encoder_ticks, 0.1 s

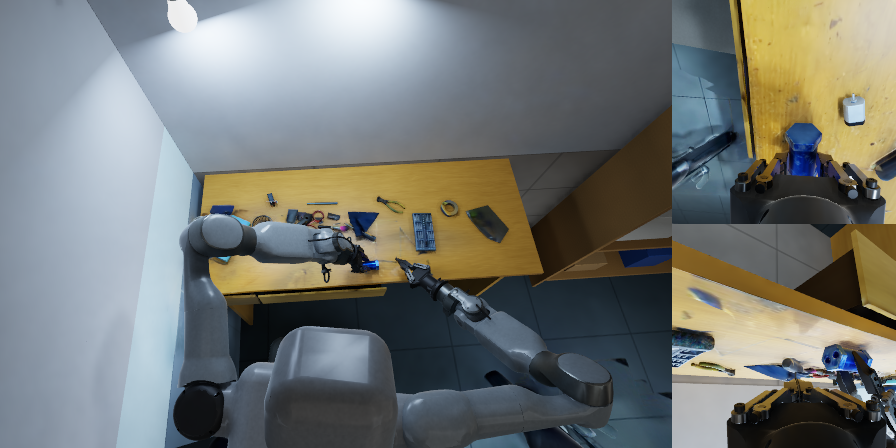R joints 25 10 -105 102 -111 -23 10, 480 -225 54, 65 65 -38, -71 70 0, 3. L joints 141 80 -75 -89 87 -18 -8, 465 -130 19, 9 -49 -87, 98 19 0, 32. Camera 29 -40 1289, 42 2 -91, 7 -100 0
2334,2159,858,3206,788,1781,2163,3,3653,2962,1190,1041,3036,1846,1958,32

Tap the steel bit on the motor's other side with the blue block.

2334,2159,858,3206,788,1781,2163,0,3644,2960,1186,1034,3032,1841,1958,0
